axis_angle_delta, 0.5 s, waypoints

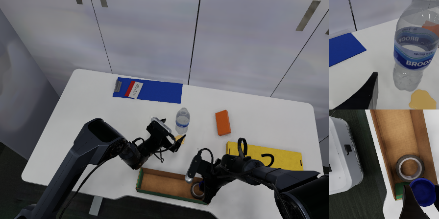R 241 -110 135, -2 22 -98, 97 -22 -7, 30. L 447 35 90, 79 -49 -37, -52 -85 0, 99. Camera 17 -16 958, 51 10 -85, 19 -98 0

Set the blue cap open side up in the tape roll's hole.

right position: 0.1 0.3 -1.7; rotation: -0.18 -0.26 0.95 11.4; gripper: 2.6
left position: 0.0 0.0 -0.1; rotation: 0.44 -0.28 0.85 0.4; gripper: 9.9
